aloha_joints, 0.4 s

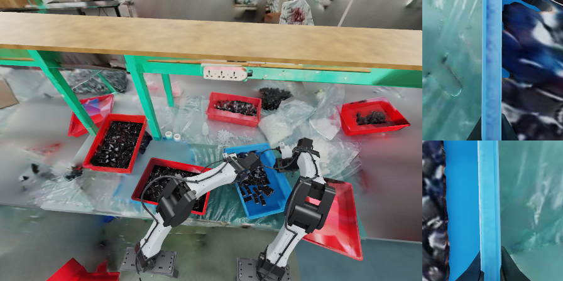R joints -20 114 90 -50 -23 -30, 434 -315 98, 37 29 -88, 26 -94 -20, 9. L joints -49 123 105 -53 -22 -66, 367 -97 99, 47 3 -88, 32 -94 14, 9. Camera -74 -15 887, 64 4 -77, 8 -100 1
[-0.852, 2.152, 1.825, -0.930, -0.380, -1.154, 0.09, -0.345, 1.990, 1.572, -0.878, -0.409, -0.517, 0.09]

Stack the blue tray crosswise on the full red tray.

[-0.830, 2.091, 1.809, -0.967, -0.358, -1.133, 0.00, -0.308, 1.953, 1.608, -0.945, -0.398, -0.481, 0.00]
